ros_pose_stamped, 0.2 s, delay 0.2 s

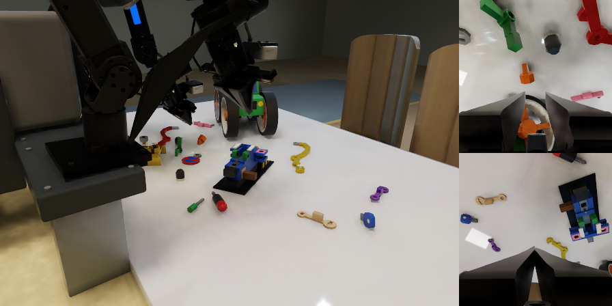R 253 -271 226, 43 2 -90, -7 100 -1, 0. L 361 142 84, 52 11 -85, -8 99 8, 24. Camera -146 -737 383, 56 74 -37, 79 -61 0
right_pose: {position: {x: 0.2527, y: -0.2715, z: 0.2259}, orientation: {x: -0.036, y: 0.974, z: 0.003, w: 0.223}}
right_gripper: {position: 0.0000}
left_pose: {position: {x: 0.3610, y: 0.1420, z: 0.0841}, orientation: {x: -0.027, y: 0.961, z: 0.051, w: 0.270}}
left_gripper: {position: 0.0240}

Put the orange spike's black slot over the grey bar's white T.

right_pose: {position: {x: 0.2487, y: -0.2741, z: 0.2238}, orientation: {x: -0.031, y: 0.976, z: -0.002, w: 0.217}}
left_pose: {position: {x: 0.3677, y: 0.1297, z: 0.0579}, orientation: {x: -0.100, y: 0.950, z: 0.041, w: 0.294}}
left_gripper: {position: 0.0242}
